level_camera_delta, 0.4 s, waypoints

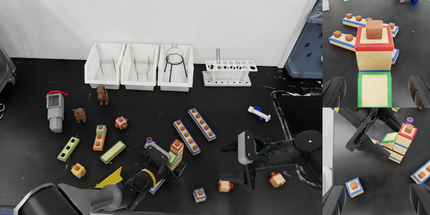R 178 596 303, -72 67 18, 16 -9 98, 63. L 38 701 374, 59 40 71, 77 0 -64, 65. Camera 766, 0 76 65, 100 0 0

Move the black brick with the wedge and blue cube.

R500500500500500500499 L507501511500500500499
